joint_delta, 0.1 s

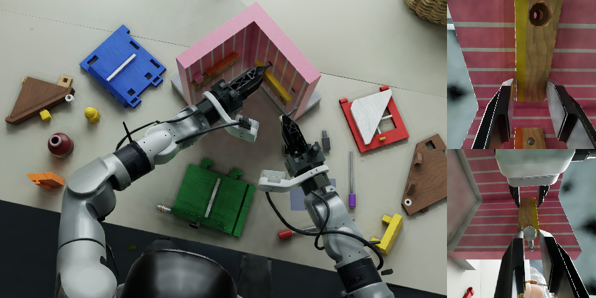R joints -18 -50 31 -10 -40 -3 -5, 354 -88 132, 82 57 -4, 5 0 100, 13. L joints -59 31 -63 27 27 1 13, 432 -30 131, 75 -66 -2, -2 1 -100, 30. Camera 77 -32 936, 25 5 -97, 20 -98 0

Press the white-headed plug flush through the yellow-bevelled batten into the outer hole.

R500500500500500500500487 L490488501526496486502470
